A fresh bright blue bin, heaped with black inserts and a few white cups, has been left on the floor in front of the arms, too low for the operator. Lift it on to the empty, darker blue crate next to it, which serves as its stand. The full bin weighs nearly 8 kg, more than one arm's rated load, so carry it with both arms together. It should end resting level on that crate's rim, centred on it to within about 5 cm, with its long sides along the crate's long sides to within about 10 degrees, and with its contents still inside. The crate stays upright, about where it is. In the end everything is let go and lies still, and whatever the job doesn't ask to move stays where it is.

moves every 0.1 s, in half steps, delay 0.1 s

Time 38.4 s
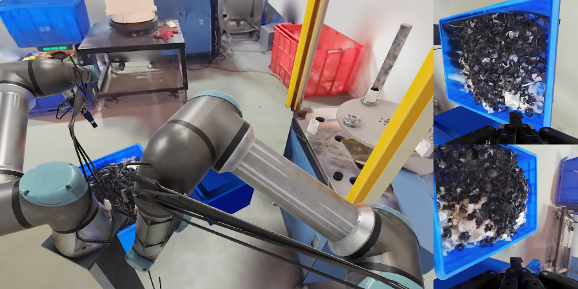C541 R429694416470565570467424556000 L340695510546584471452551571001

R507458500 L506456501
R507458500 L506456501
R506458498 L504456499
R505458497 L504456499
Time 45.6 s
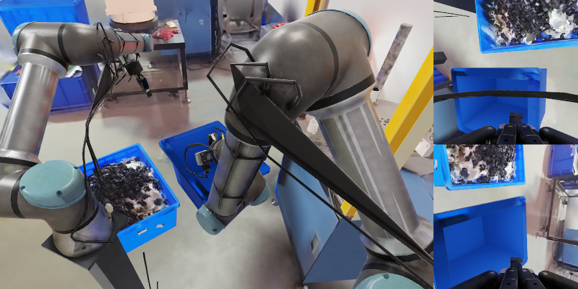C541 R497658424476565572472424559000 L417658525544584467459551575001

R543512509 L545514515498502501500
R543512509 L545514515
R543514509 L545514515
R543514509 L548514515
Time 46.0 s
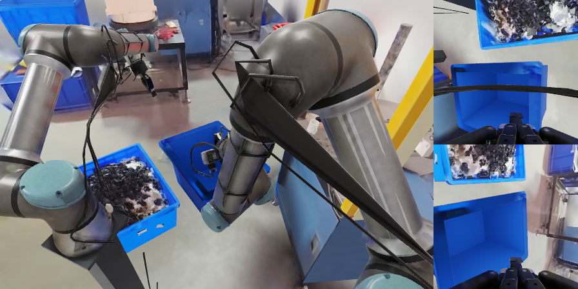C541 R502658425477565573472424559000 L422658527543584467459551576001

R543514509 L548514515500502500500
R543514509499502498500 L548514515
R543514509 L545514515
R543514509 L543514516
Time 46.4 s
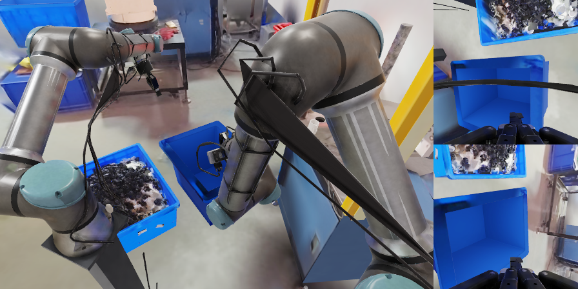C541 R507659427477565573472424559000 L428659528543584467459551576001

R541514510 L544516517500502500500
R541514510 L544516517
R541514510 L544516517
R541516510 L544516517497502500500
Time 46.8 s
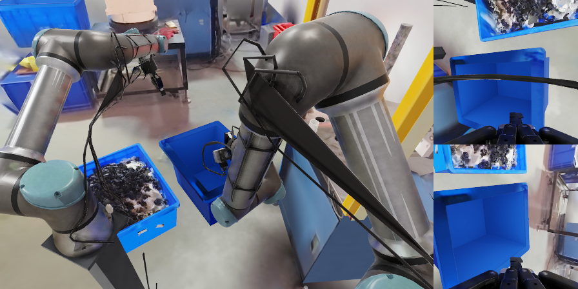C541 R511660428478565573473424559000 L433659531543584467460551576001

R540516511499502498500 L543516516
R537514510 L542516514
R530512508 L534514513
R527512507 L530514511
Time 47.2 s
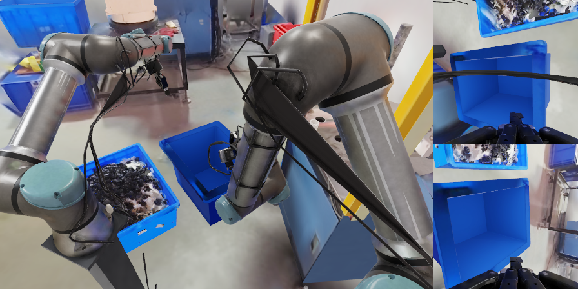C541 R516660430478565573473424559000 L439660533543584466461551576001

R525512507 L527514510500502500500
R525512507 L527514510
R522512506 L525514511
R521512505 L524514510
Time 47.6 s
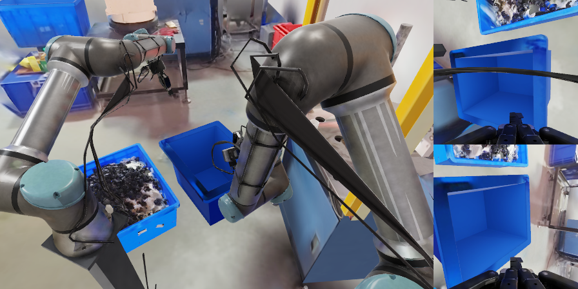C541 R519661431479565573473424559000 L442660534543583466461551576001

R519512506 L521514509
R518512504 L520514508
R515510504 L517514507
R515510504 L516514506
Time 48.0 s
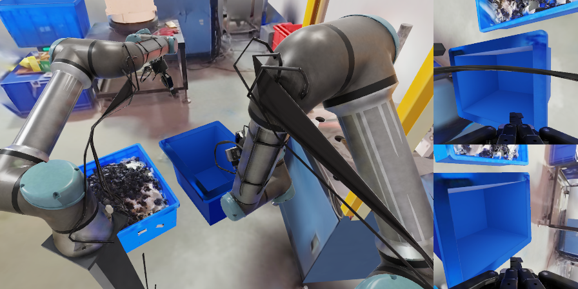C541 R522662432479565573473424559000 L445661535543584466461551577001

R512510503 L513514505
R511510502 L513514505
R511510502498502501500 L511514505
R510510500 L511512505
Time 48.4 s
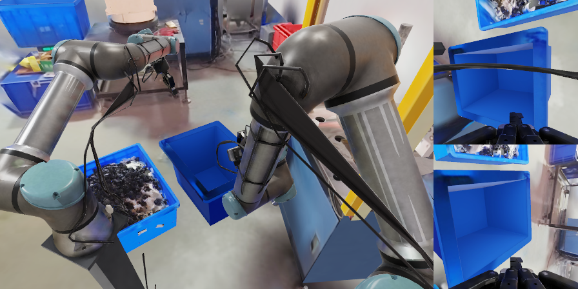C541 R523662433479565573473424559000 L447661536543584466461551577001

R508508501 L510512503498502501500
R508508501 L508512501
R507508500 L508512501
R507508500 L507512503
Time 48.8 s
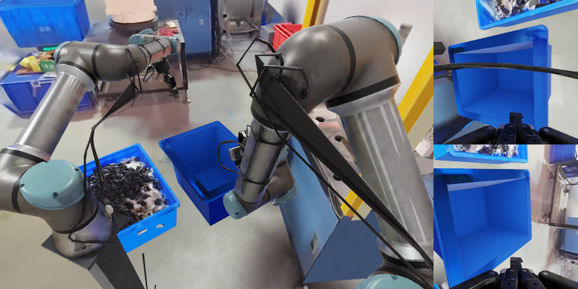C541 R524662433479564574474424559000 L448661537543584466462551577001

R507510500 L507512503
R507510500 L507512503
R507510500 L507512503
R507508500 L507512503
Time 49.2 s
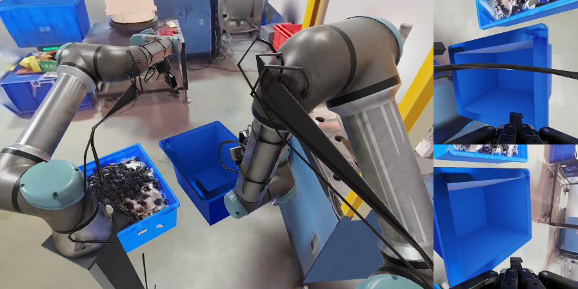C541 R525662433479564574474424559000 L449661537543584465462551577001

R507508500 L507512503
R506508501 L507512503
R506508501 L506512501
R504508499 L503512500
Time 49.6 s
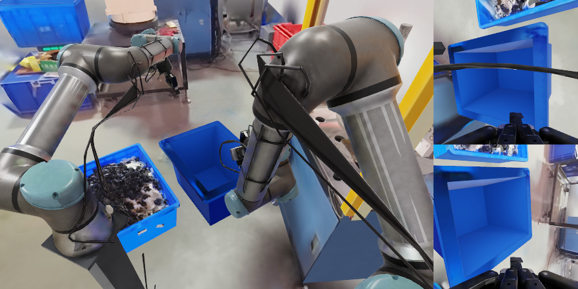C541 R526662434479564574474424559000 L450662538543584465462551577001

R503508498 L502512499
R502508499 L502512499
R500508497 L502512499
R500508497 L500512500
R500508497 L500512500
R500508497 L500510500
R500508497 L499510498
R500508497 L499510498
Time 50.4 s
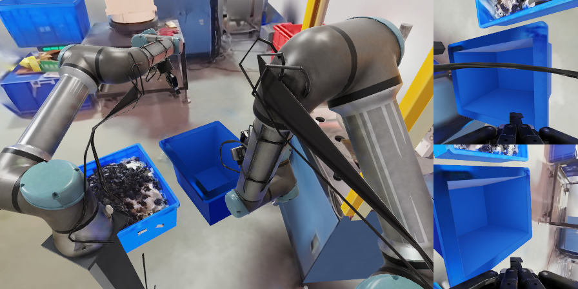C541 R526663434479564574474424559000 L450662538543584465462551577001

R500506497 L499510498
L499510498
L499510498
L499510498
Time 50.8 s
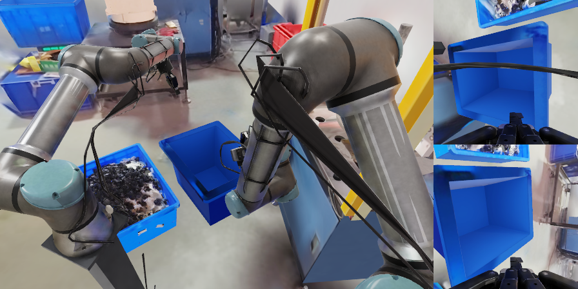C541 R526663433479565573474424560000 L450662538543584465462551577001

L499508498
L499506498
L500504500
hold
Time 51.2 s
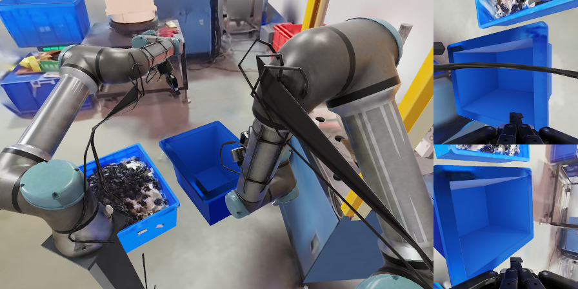C541 R526664433479565573474424560000 L450663538543584465462552577001

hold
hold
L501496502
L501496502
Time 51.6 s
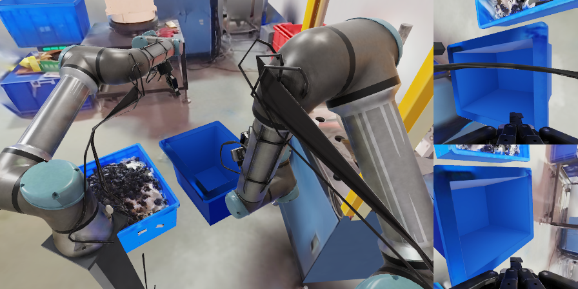C541 R526664433479565573474424560000 L450663538542583465462552577001

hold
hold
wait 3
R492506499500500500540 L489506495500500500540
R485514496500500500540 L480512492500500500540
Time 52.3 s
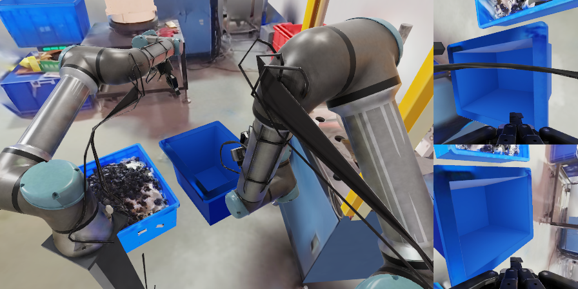C541 R526663433479565573474424560000 L450663538542584465462552577001

R478520494500500500540 L470518489500500500540
R471526491499498498540 L461518491500500500540
R470528489499498498540 L459518490503498500540
R467530489499498498540 L459520490503498500540
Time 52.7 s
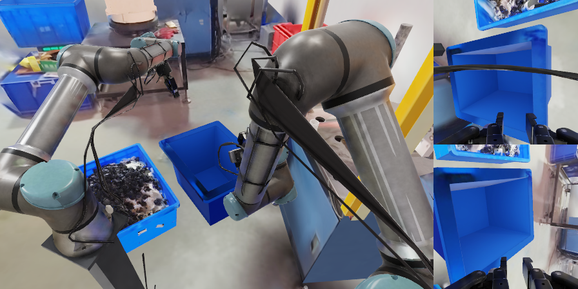C541 R524665433479565573474424560031 L448666537542583465462552577036

R467530489500498500540 L457522489503498500540
R470528489500498500540 L459520490503498500540
R470528489500498500540 L459520490500498500532
R470528489500498500531 L459520490500498500518
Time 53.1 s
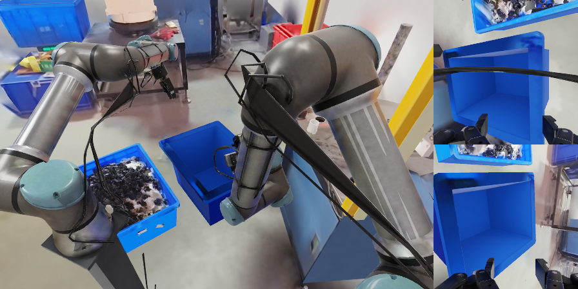C541 R520668431479565573473424560064 L443669535542584466461551577076

R467530489500498500516 L459520490500498500508
R467530489500498500508 L457520489500498500507
R467530489500498500505 L456520490
R467530489 L456520490
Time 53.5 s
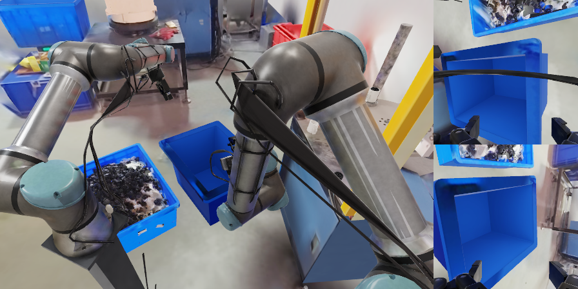C541 R517671430478565573473424559086 L438672534543584466460551576088

R467530489 L456520490
R469528488 L459520490
R469528488 L459520490503498500500
R469528488 L459520490
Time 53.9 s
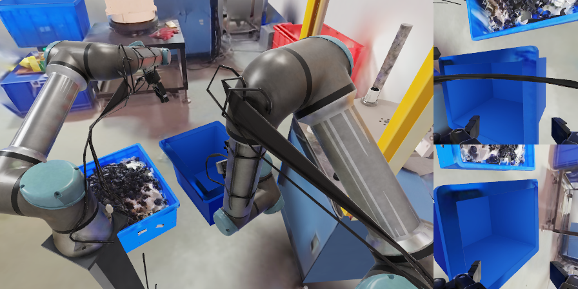C541 R513674429478565573472424559087 L433675533543584466460552576088

R469530488 L459520490
R467530489499498498500 L459520490
R467530489 L457520489
R467530489 L457520489
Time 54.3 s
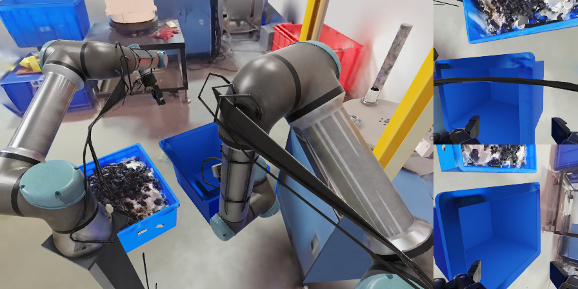C541 R509677428478565573472424559087 L429678531543584467460551576088

R467530489 L457520489
R470530489 L459520490501498502500
R470530489 L459520490
R470530489500498500500 L459520490
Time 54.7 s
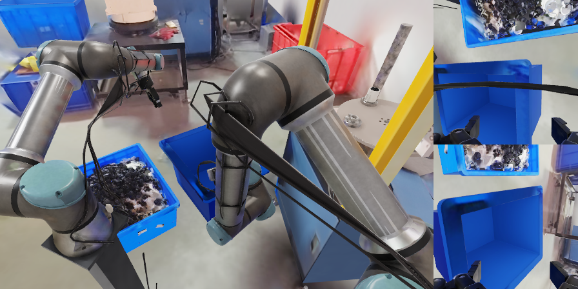C541 R505680426478565572472425559087 L424681530543584467459551576088

R469530488 L459520490
R469530488 L457520489
R469530488 L457522489503498500500
R469530488 L457522489
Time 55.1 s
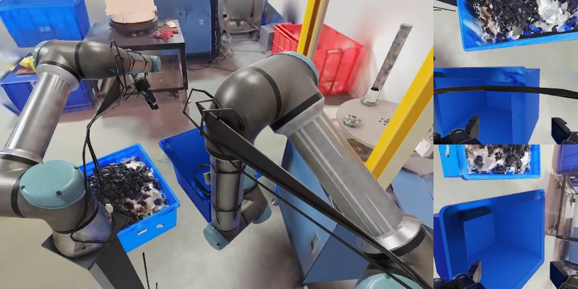C541 R502684425477565572471424559087 L419683529543584467459550576088

R467530489500498500500 L457522489
R469528488 L459520490
R469528488 L459520490
R469528488 L459520490500498500500
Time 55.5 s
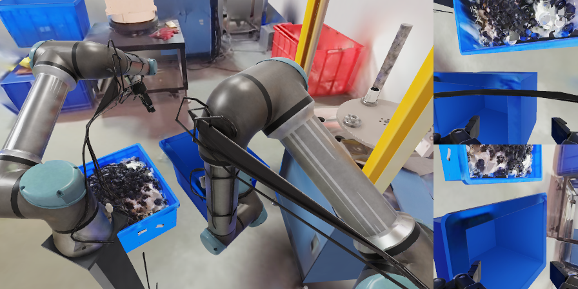C541 R498687424477565572471424559087 L414686527543585468458550576088

R469530488499498498500 L457522489
R469530488 L456526487
R469530488 L456528487
R469532488499498498500 L456528487500498500500
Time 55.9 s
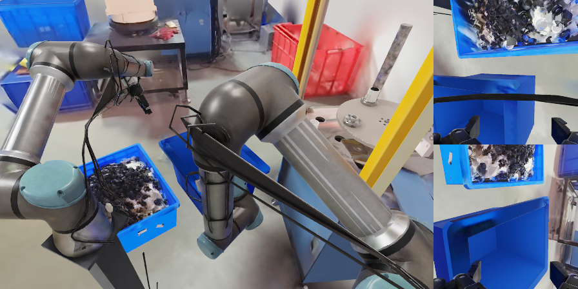C541 R494690423476565572471424559087 L409689526543585469458550576088

R469532488 L456528487
R470530489 L459528488
R470530489500498500500 L459528488
R470530489 L459528488501498502500
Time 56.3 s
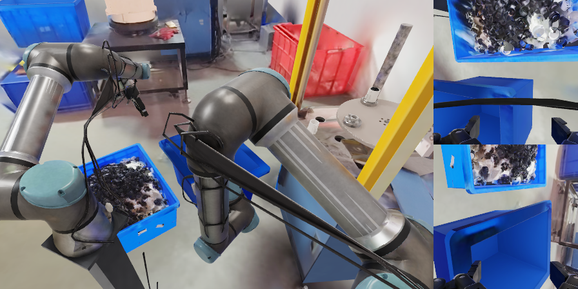C541 R490693421476565572470425558087 L405692525543585469457550576088

R469530488 L458528486
R469530488500498500500 L458528486
R469530488 L458528486
R469530488 L458528486
